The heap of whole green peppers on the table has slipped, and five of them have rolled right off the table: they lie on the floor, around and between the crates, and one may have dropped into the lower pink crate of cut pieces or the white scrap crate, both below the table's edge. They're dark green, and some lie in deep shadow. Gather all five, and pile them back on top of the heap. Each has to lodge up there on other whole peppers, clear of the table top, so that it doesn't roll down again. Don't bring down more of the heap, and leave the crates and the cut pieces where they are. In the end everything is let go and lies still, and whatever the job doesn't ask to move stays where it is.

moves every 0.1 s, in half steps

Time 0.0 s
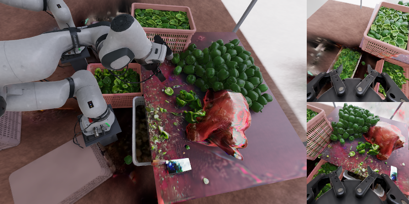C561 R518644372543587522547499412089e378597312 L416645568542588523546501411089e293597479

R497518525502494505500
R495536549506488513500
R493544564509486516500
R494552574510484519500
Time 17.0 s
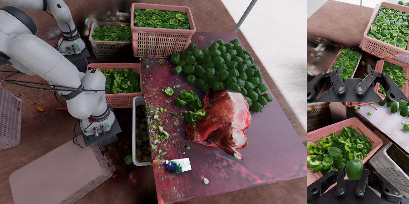C561 R424737408543584532578483440055e379590357 L416645568542588523546501411089e293597479

R507476515
R509476516
R508476518501498503490e521480491
R504480512e521480491
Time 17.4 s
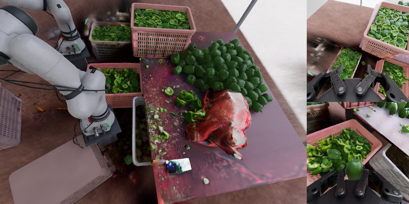C561 R427735410544584532577482439055e379590358 L416645568542588523546501411089e293597479

R497482508
R490484505
R488486504
R490486505
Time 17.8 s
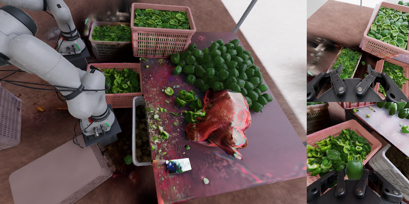C561 R427735410544584532577482439055e379590357 L416645568542588523546501411089e293597479

R490486505
R490486505
R495488502
R499488502
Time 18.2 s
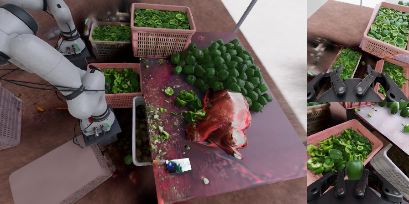C561 R425734411542585532578484439055e381588357 L416645568542588523546501411089e293597479

R504490500
R506494500
R506496502
R504500501
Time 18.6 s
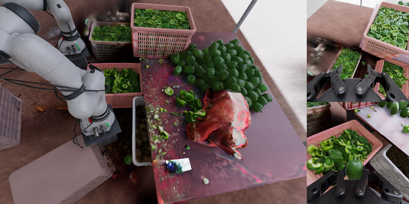C561 R426733411542585533578484439055e382587357 L416645568542588523546501411089e293597479

hold
hold
hold
hold
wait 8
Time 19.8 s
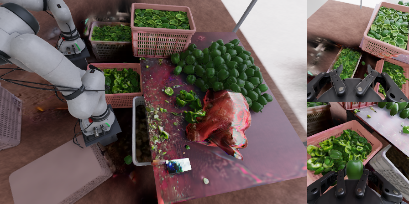C561 R426733411543584533578484440055e382587357 L416645568542588523546501411089e293597479

hold
hold
hold
hold
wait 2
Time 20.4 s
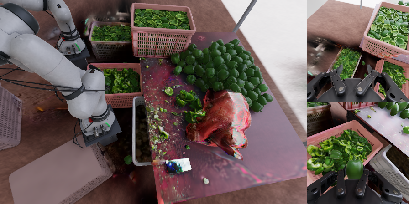C561 R426733411543584533578484440055e382588357 L416645568542588523546501411089e293597479

R516492525499504508490 L508514501497500501500
R531484550496508516490 L514528503495498502500
R540482558493512519490 L520536503492498504500
R549482559490514526490 L528546506490498503500
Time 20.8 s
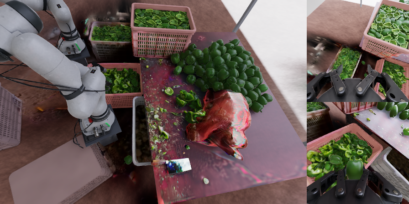C561 R431732418543585532576486437055e385586361 L416647568541589522546500411089e295595480

R545482563489510534490 L534552506489496502500
R541480568492508540490 L537554505488496504500
R542480565493506542490 L539558504488496504500
R542482560495504543490 L540558502488496504500
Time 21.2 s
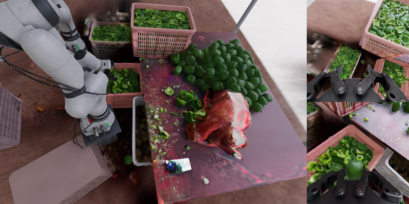C561 R441729428534590527573493432055e398581368 L419655570538590518547498412089e299589484

R542484558497502542490 L540556500487496501500
R548486556500500540490 L540556500487494501500
R551486553502500539490 L539558499487494501500
R553486554504498540490 L537556499489494502500
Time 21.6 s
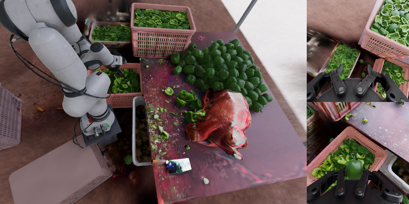C561 R452727436521594526570503429055e412576371 L423663570536592515549495413089e305583489

R556484551508498537490 L537558499489494502500
R560482550508498535490 L537558499489494502500
R560482546510498531490 L536558496489494502500
R561480542509498529490 L536558496489494502500
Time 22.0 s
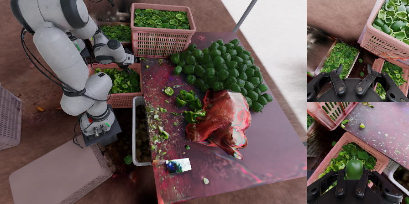C561 R465726442510596528567514427055e421575373 L426670570534593512550492414089e311578494

R564478541509498527490 L536560496489494500500
R563478538510498525490 L533558497491494501500
R568476536509498522490 L533560497491492501500
R572476531508498518490 L532560495491492501500
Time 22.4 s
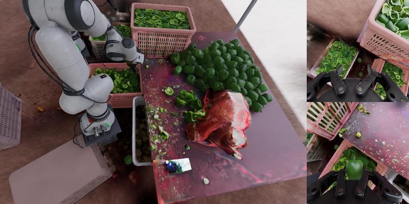C561 R475723446503595530563522426055e426575373 L429677570533594509552490415089e317575499

R574476530505498515490e530504511 L530560494491492501500
R576476526504500512490e526506516 L530560494491492501500
R576476524502500511490 L528562493493492502500
R573476523502502511490 L528560493493492502500
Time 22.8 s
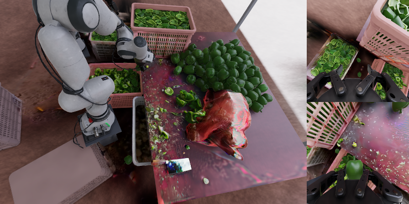C561 R491719449500594533561527425055e431575375 L432686569531595507555488417089e325571505

R573476521500502511490 L527562491493490502500
R576474520500504511490 L527562491493490502500
R577472518498504510490 L527560491495490502500
R577470516498504510490 L525560490495490502500
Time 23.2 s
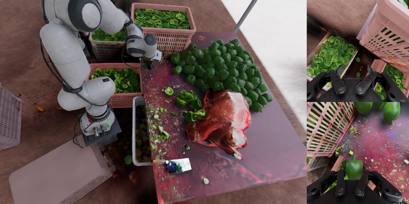C561 R504714451499594534558528423055e433577378 L434695568529595506558487420089e333569510

R578468514497504508490 L525562490497490503500
R576468513497504508490e520516527 L526560488497490503500
R574466513497504508490e524514526 L526562488497490503500
R574464513498504510490 L525562486497490503500
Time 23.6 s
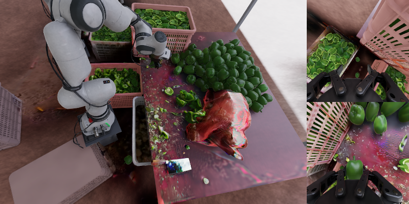C561 R517710451500594533555528422055e436579382 L436702567527596506561487422089e340569513

R570464513500502511490 L525560486499490504500
R571464511498502510490 L525560486499490502500
R571464511497502508490 L526560486499490502500
R570464513497502508490 L525560486499490502500
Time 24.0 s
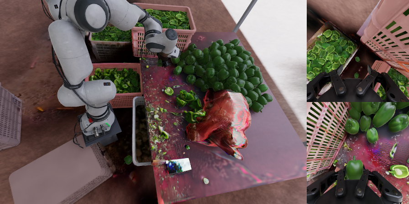C561 R532703451500594534552529420055e440581385 L437711565525597506564488424089e350569518

R570464513498504506490 L525560486499488502500
R571464511496504505490 L525560486499488502500
R569464509496504505490e534522523 L527560484499488502500
R569462509494502504490e537522522 L527562484499488502500
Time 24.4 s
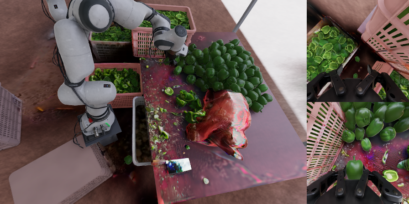C561 R545698450502594533550528418055e444583388 L438719563523597508568489427089e359570521

R571462509494504504490 L527562484500486500500
R569460510495504502490 L525562484500486500500
R571460511495504502490 L523562483502486501500
R571462511494504500490 L523562483502486501500
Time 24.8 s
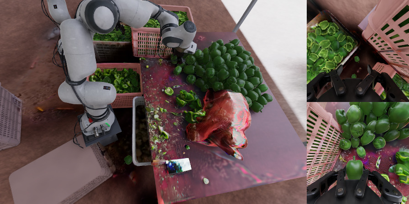C561 R558691449506595532547525415055e449586390 L439727560522597509572490431089e369573524

R569466510494504500490 L523562483502486501500
R571466509492504499490 L520562486502486501500
R572466507492504499490 L519564488502486501500
R572466507492504497490e543530516 L520562486502488501500
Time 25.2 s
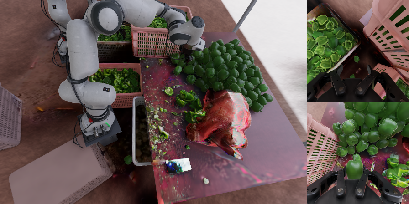C561 R572685447512595529545521413055e454590393 L440735558520597511576491435089e378577526

R572466507492504497490e544530514 L521564484504488501500
R572466507493506495490 L520564482504488501500
R571464509493506495490 L520564482504490501500
R571464509491506495490 L516564485506490502500
